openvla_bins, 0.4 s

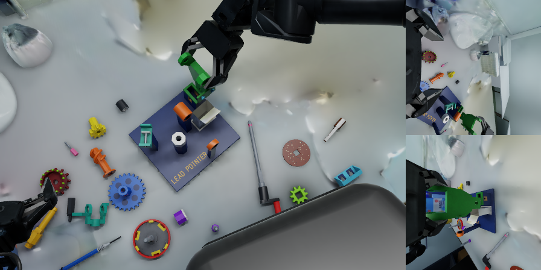R -15 -137 745, -52 62 59, 63 74 -23, 78. L -339 84 622, -9 -64 77, 99 -10 4, 107. Camera 907, 0 -25 -97

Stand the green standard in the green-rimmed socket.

120 128 131 129 123 126 126 128 128 128 128 128 128 255
